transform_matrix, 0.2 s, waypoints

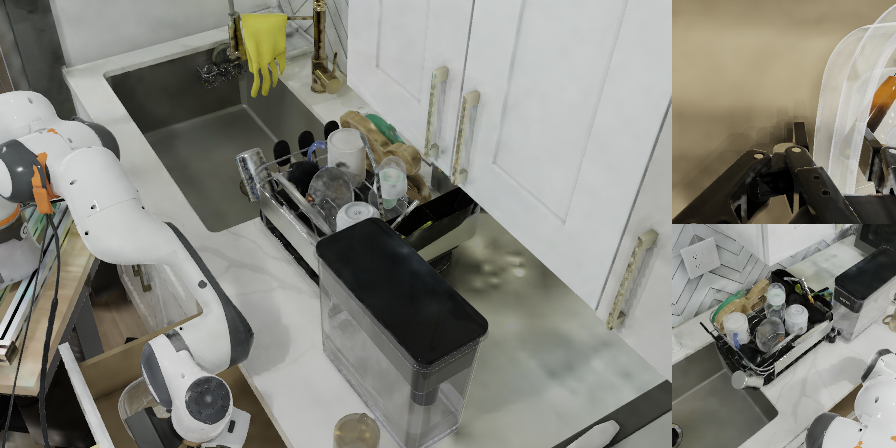R 474 -383 -181, -28 35 -89, -56 70 45, 32. Camera 807 -1160 1106, -5 73 -68, 100 8 1
matrix: -0.780 -0.558 -0.284 0.474 -0.626 0.698 0.349 -0.383 0.003 0.450 -0.893 -0.181; gripper: 0.032

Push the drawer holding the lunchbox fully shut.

matrix: -0.780 -0.558 -0.284 0.477 -0.626 0.698 0.349 -0.388 0.003 0.450 -0.893 -0.174; gripper: 0.031
